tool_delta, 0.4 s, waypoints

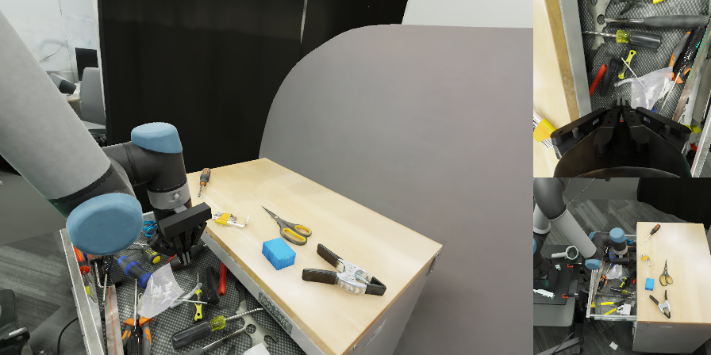R -149 422 470, 11 99 9, -75 14 -64, 1. Camera 390, 4 41 91, 100 -9 0

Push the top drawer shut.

R500503522500500500499
